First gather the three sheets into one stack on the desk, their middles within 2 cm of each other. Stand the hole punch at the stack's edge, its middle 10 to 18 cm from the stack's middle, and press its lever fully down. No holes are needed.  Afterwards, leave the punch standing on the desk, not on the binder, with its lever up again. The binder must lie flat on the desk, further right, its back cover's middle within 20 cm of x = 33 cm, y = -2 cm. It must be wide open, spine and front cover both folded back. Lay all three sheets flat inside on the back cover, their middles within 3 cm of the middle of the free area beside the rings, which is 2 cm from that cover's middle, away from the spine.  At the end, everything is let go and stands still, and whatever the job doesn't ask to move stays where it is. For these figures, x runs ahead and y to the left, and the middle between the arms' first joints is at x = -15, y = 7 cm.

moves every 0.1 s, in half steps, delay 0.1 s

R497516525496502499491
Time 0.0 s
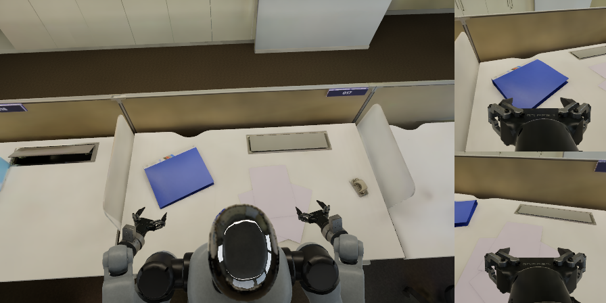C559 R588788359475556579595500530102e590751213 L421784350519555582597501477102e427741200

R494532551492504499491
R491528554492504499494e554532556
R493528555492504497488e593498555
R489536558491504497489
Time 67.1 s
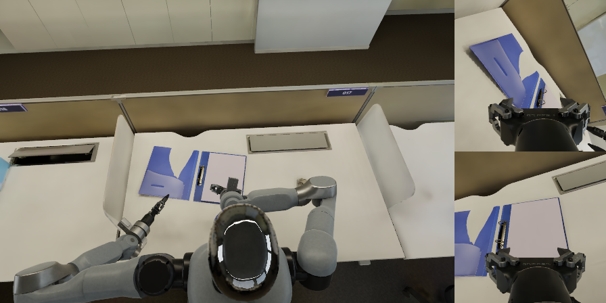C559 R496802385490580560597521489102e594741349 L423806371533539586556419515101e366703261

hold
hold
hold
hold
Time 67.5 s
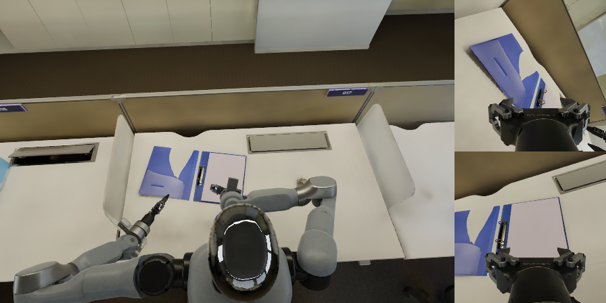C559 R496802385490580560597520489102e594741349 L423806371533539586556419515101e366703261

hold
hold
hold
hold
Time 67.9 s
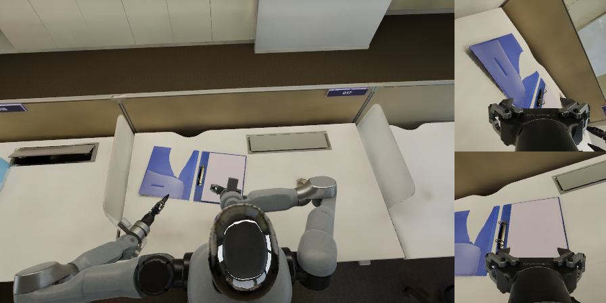C559 R496802385490580560597520489102e594741349 L423806371533539586556419515101e366703261

hold
hold
hold
hold
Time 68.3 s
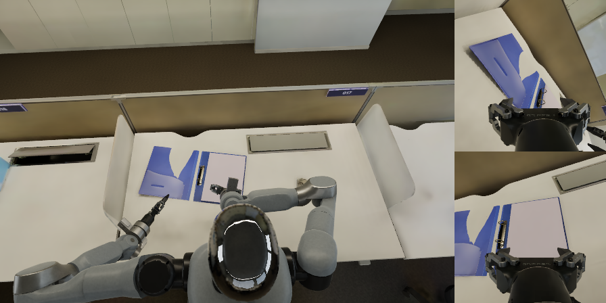C559 R496802385490580560597520489102e594741349 L423806371533539586556419515101e366703261

done
